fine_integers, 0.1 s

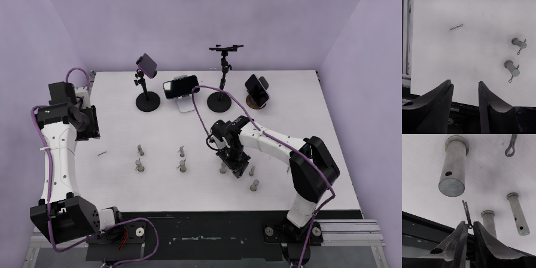R 195 -121 67, -1 -2 -100, 59 -81 1, 6. L 266 372 222, 49 10 -87, 21 -98 0, 30. Camera -183 13 960, 52 0 -85, 0 -100 0
19454,-12119,6734,29724,9628,-318,642,26609,37155,22192,-29678,-3091,-7894,3027

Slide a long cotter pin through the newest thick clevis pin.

19613,-12024,6993,29819,9520,-150,0,26611,37157,22204,-29674,-3090,-7918,3034
